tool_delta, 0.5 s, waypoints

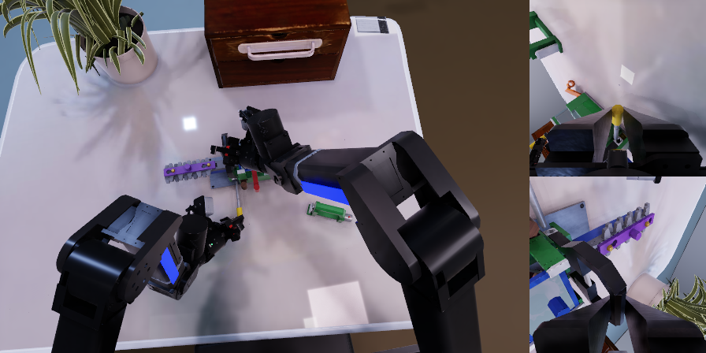R -105 618 260, -69 61 39, -69 -71 -11, 14. L -82 732 117, 53 61 59, -70 71 -10, 14. Camera 759, -2 95 30, 100 2 0

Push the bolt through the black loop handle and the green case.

R500500500500500500486 L499501498499498499486
